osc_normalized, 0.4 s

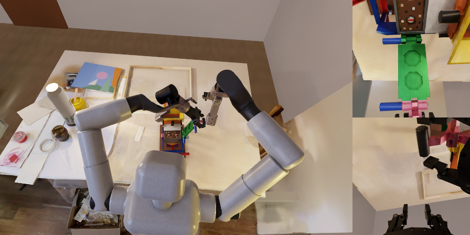R 492 -182 338, 45 7 -89, 11 99 13, 31. L 395 -146 292, 7 -63 -77, 100 10 1, 56. Camera -195 -36 1152, 57 1 -82, 6 -100 3

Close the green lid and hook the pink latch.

[0.000, 0.000, 0.000, 0.000, 0.000, 0.000, 0.11, 0.002, -0.025, -0.028, 0.000, 0.000, 0.000, -0.58]
